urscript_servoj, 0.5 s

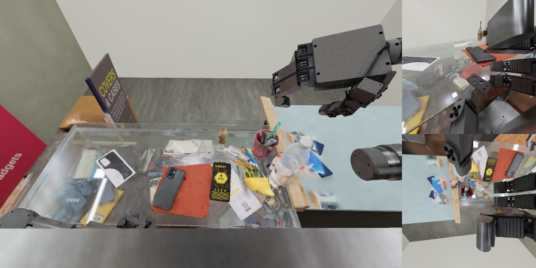R joints -39 82 -98 125 77 -97 151, 385 -253 361, 20 -16 -97, -63 -78 0, 61, tips -59 -57 143, -75 -126 141, -52 -147 140, -6 -90 64. L joints -57 -64 -106 121 -103 -100 -29, 193 217 10, 70 -1 -71, 6 -100 7, 40, tips -59 84 127, -62 130 122, -39 154 127, -11 105 32. Torso joints 274. Base. Head 0 50. Camera 58 -1 632, 64 0 -77, 0 -100 0
servoj([-0.6767, 1.4323, -1.7161, 2.1795, 1.3485, -1.6896, 2.6269]) # right
rq_move(129) # right
set_thumb([-0.059, -0.057, 0.143]) # right
set_index([-0.075, -0.126, 0.141]) # right
set_middle([-0.052, -0.147, 0.140]) # right
set_ring([-0.006, -0.090, 0.064]) # right
servoj([-0.9931, -1.1213, -1.8586, 2.1083, -1.7915, -1.7435, -0.5139]) # left
rq_move(176) # left
set_thumb([-0.059, 0.084, 0.127]) # left
set_index([-0.062, 0.130, 0.122]) # left
set_middle([-0.039, 0.154, 0.127]) # left
set_ring([-0.011, 0.105, 0.032]) # left
set_torso([0.274])
set_base([0.000, 0.000, 0.0000])
set_head([0.0005, 0.8701])

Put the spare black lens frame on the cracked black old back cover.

rq_move(126) # right
set_thumb([-0.059, -0.057, 0.142]) # right
servoj([-1.0461, -1.1213, -1.8103, 2.0843, -1.7485, -1.7616, -0.5128]) # left
rq_move(201) # left
set_thumb([-0.059, 0.090, 0.122]) # left
set_index([-0.059, 0.121, 0.117]) # left
set_middle([-0.034, 0.142, 0.124]) # left
set_base([0.000, 0.000, -0.0003])
